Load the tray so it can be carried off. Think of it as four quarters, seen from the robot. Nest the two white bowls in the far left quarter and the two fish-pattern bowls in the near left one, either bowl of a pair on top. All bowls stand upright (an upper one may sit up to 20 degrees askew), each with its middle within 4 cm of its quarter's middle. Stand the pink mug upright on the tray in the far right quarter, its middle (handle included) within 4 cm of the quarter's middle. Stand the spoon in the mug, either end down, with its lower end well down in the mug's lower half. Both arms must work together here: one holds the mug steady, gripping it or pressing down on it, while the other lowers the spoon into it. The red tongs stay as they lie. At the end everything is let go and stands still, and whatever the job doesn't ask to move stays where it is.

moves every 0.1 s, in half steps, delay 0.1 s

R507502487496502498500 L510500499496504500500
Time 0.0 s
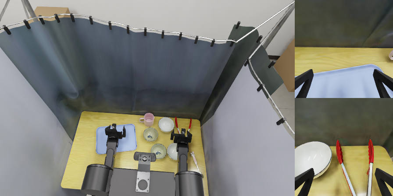C555 R569810391509538592600499491100e569806270 L452811400504537593600500495099e434807280

R512504475492504497500 L520500499494506500500
R532504444479508491484 L548496497488514499488
R552504416471512488484 L574496495482520497488
R571500395467514484475 L602484497478528496480
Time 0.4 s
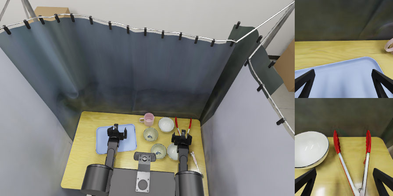C555 R571813385512549586599496489087e569805267 L457815398510547588599500489090e435807282

R576500385463516483485 L618480494472534494487
R569494393467514482479 L628478495473534492479
R562492406471512484489 L624480495475532492487
R549492428477510488486 L610486496476528494484
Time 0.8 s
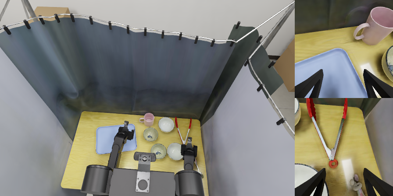C555 R585816361527572565596480482054e575801254 L481814395531566568593491466058e438807292

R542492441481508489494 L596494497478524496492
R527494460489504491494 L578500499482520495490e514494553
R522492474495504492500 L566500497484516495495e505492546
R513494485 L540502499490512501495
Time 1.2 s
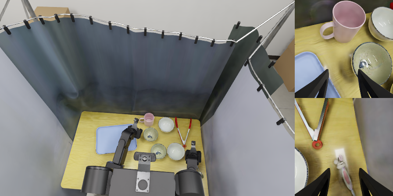C555 R590817353532576556595474481046e578799249 L495814394542573554588483455046e442807301

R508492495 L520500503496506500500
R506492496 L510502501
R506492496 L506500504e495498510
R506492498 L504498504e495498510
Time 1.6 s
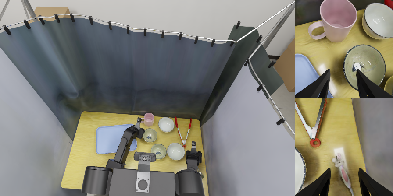C555 R591817352533576555594473480045e578799249 L499814393544575549586481453043e443806304

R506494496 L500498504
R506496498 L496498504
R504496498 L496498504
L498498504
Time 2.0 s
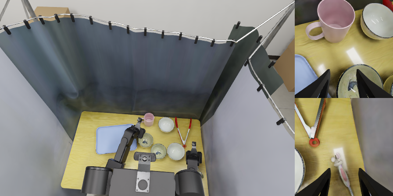C555 R592816351534576555594473480045e579798248 L499814393544575549586481452043e443806305

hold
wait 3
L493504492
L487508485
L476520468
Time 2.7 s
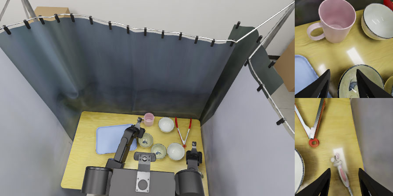C555 R592816351534576556594473480045e579798248 L498815393543576549586482452043e441806303

L467532450
L473540456498500500495e464502448
L482542473500498500495e473500464
L502540494502500500495
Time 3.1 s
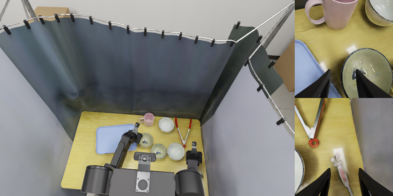C555 R592816351534576556594473480045e579798248 L494821387543576549586481452039e436807297

L516548497
L516546495
L514530495
L512512495
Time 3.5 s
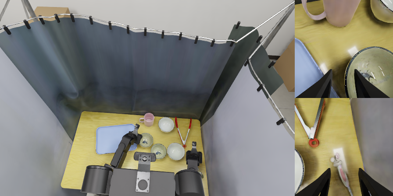C555 R592816351534576556594473480045e579798248 L494828388543576549586482452036e435806297

L512504495
L512502495498500498481
L512500495498500498481
L512500497500500496491
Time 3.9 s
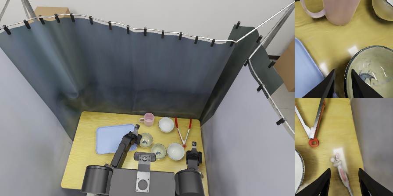C555 R592816351534576556594473480045e579798248 L495829388543576549586482452021e435806297

L506500498
L500504496
L500502496
L502502498498500500484
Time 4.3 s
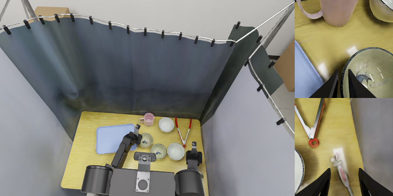C555 R592816351534576556594473480045e579798248 L496829387544575549586481452016e436807297

L500500498500500500484
L500500500500500500490
L500500500500500500490
L500500500500500500490
L500494500
L500486500
L500476500
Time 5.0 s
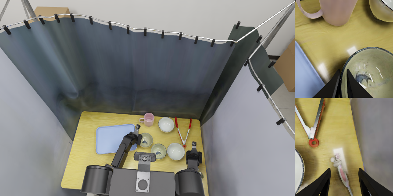C555 R592816351534576556594473480045e579798248 L496829387544576549586481452011e436807297

L500466502
L500462506
L503462510506500498490
L505470510506500498490
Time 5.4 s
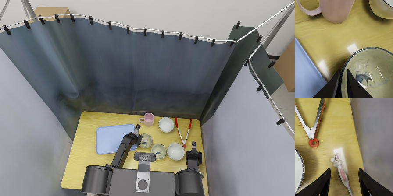C555 R592816351534576556594473480045e579798248 L496827386543578546586481452011e437807297

L505474510506500496490
L505474510506500496490
L503474512506498498490
L503474512508498497490
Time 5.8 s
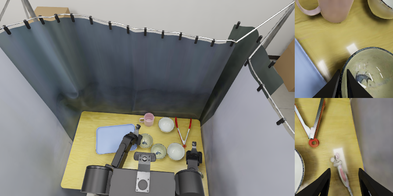C555 R592816351534576556594473480045e579798248 L496827385543578546586480452011e437807297

L503478510506500498490
L499488508
L496494506
L496498502
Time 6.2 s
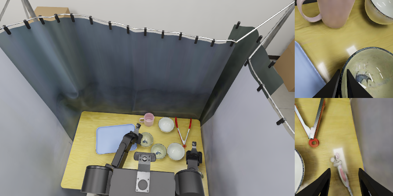C555 R592816351534576556594473480045e579798248 L497824386544576548586481452011e437807297

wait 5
L492490499500498500490
L488480497500496500490
L457474491502486500490
L431474483502478500490
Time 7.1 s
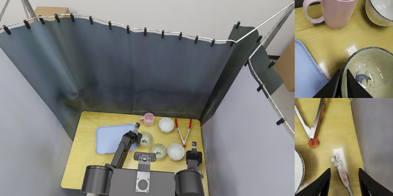C555 R592816351534576556594473480045e579798248 L495821387543576549587481454011e437807296

L397488467500470502490
L377498462498466502490
L367504461498462502490
L371504463500462502490
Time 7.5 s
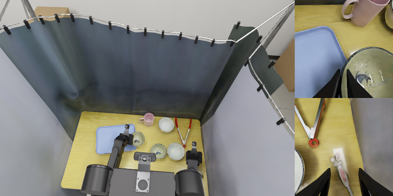C555 R592816351534576556594473480045e579798248 L476818382532575558595480474011e433806285

L375506462500464502490
L373506461498464502490
L371506463498464504490
L373504463500464502490
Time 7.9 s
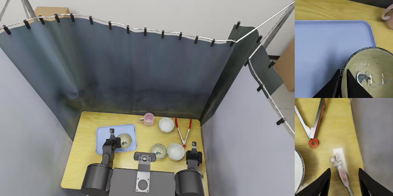C555 R592816351534576556594473480045e579798248 L451819376515576564598480500011e429804272

L377510462500464502490
L377512462498466504490
L397518467496472502490
L410520474498474502490
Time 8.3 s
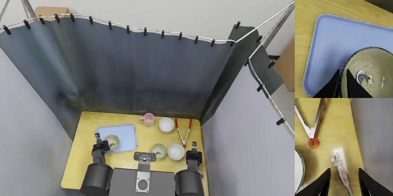C555 R592816351534576556594473480045e579798248 L428819370499575566595480524011e426802263

L437532480496482502490
L454546479494488502490
L477546484494496500490
L489542487494498498490
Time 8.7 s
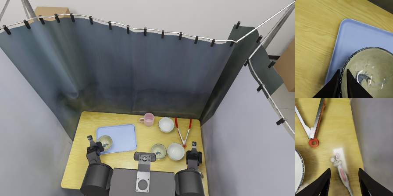C555 R592816351534576556594473480045e579798248 L418822368491574567592480534011e426801260

L495530490494500500490
L497522490494500500490
L497518492
L499516492
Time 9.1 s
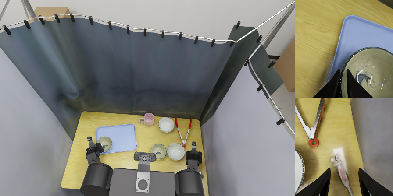C555 R592816351534576556594473480045e579798248 L417824368491574566592480535011e426800259

L499516492496500498521
L499514492496500498521
L500510494496500500518
L498508496
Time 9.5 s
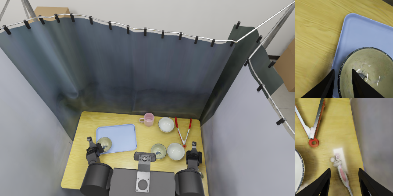C555 R592816351534576556594473480045e579798248 L417825367491575566592481535029e426800259

L500506498
L498504498
hold
hold
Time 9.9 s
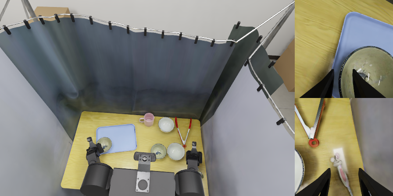C555 R592816351534576556594473480045e579798248 L417826367491575565592481535030e426800258

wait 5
L498486500
L496472498
L502452502504504500500
L508436503506506502500
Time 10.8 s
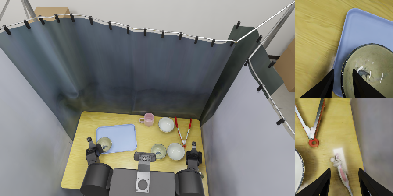C555 R592816351534576556594473480045e579798248 L417826366492578563592482535030e425800259

L542438503508516501500
L579444505508524499500
L622462502506536500500
L646472502506542498500
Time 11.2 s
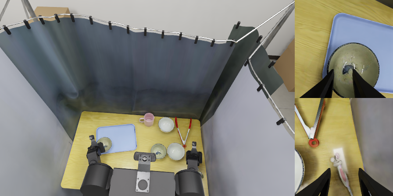C555 R592816351534576556594473480045e579798248 L425817366498577564596483524030e424800259

L658484499502544494506
L660488499504542494506
L659486503506542494505
L661482505505542492500
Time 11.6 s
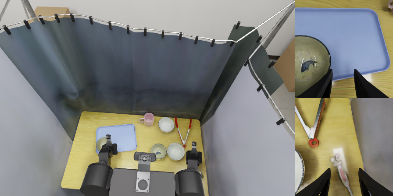C555 R592816351534576556594473480045e579798248 L452817364516578561599484495035e426801262

L657482507504542494500
L659486505504542494500
L657492505502540494500
L654496501500540494500
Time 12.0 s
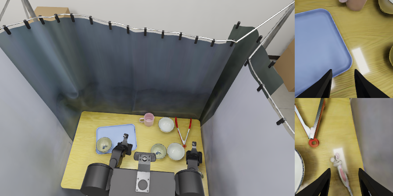C555 R592816351534576556594473480045e579798248 L480815364534576555593483467036e433805271

L641494504502536494505
L627494503500532496505
L600496503500526496500e526506562
L586492504502522496500e518504559
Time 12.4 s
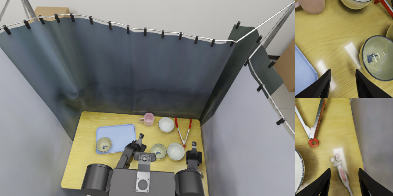C555 R592816351534576556594473480045e579798248 L504816364546576545582482446040e440807281

L558492502502516498500
L538494503500510498500
L524494502
L520488503e503500516
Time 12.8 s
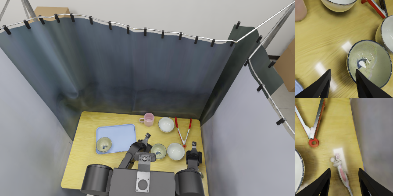C555 R592816351534576556594473480045e579798248 L512817364550577541578482439040e441808288

L518488501e503500512
L516488503
L508490503
L508490503
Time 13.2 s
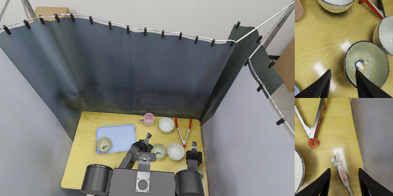C555 R592816351534576556594473480045e579798248 L514816364551576540577481439040e442808289

L508492501
L506494502
L504496500
L502496500
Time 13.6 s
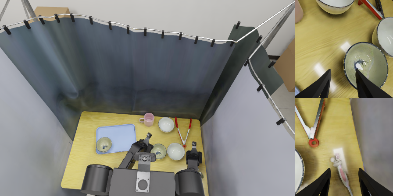C555 R592816351534576556594473480045e579798248 L515816364551576540576481438040e442808289

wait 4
L506508502
L510518503
L521542507
L527560510
L527564508496500504496e503500518
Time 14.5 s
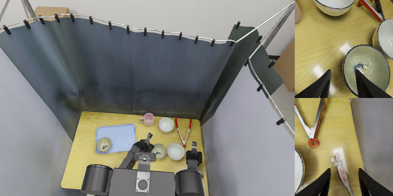C555 R592816351534576556594473480045e579798248 L517819366553574541576480438040e442808290

L523558508e499498520
L515542507
L502534504
L498520502
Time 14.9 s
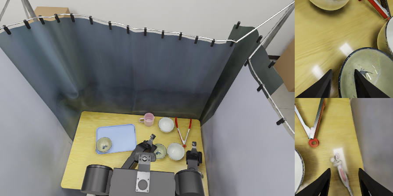C555 R592816351534576556594473480045e579798248 L522827367552575540576480438037e443808292

L496510502
L496506502500500502481
L496506502500500502481
L496506502500500502490
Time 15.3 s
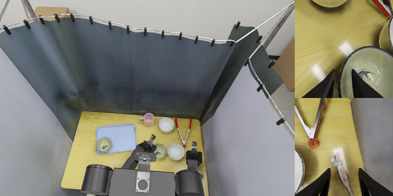C555 R592816351534576556594473480045e579798248 L522828367552575540576480438016e443808292

L496506502
L496504502
L496502502
L498502500500500500484
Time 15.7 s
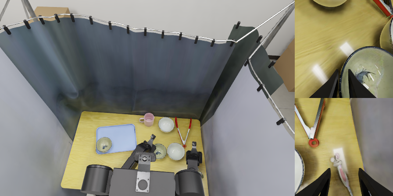C555 R592816351534576556594473480045e579798248 L522829367552576540576480438016e443808293

L498502500500500500484
L498502500500500500489
L498502500500500500489
L498502500500500500489
L498496500
L498488500
L498476500
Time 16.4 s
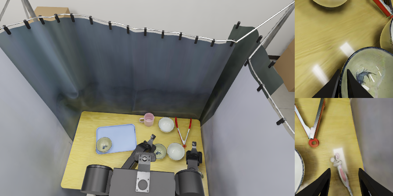C555 R592816351534576556594473480045e579798248 L522829367552576540576480438012e443808293

L500466500e493498515
L502462504e491498517
L506462504506502498490
L504472504506500498490
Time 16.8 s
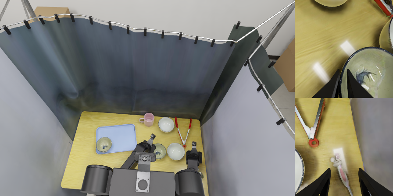C555 R592816351534576556594473480045e579798248 L521827367550577539577481439012e443808294

L506478500506502496490
L506480502
L504482502
L502482502
